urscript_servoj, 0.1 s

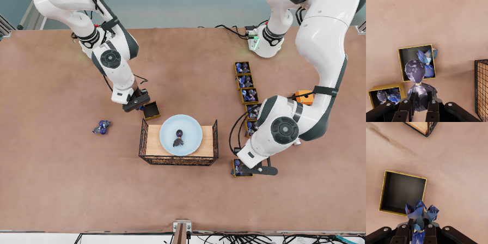R joints 28 12 8 -136 -2 150 7, 411 -214 86, 2 3 -100, 51 -86 -1, 18. L joints -12 40 -12 -82 10 122 -20, 685 284 132, 2 0 -100, -10 -99 0, 21. Camera 825 29 934, -35 -2 -94, 0 100 -2
servoj([0.4948, 0.2070, 0.1419, -2.3693, -0.0276, 2.6107, 0.1280]) # right
rq_move(203) # right
servoj([-0.2097, 0.7053, -0.2007, -1.4278, 0.1716, 2.1250, -0.3455]) # left
rq_move(196) # left

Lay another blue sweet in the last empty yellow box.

servoj([0.5368, 0.2712, 0.1226, -2.3006, -0.0682, 2.6067, 0.2885]) # right
rq_move(255) # right
servoj([-0.2033, 0.7458, -0.1827, -1.4517, 0.1876, 2.2153, -0.3394]) # left
rq_move(255) # left
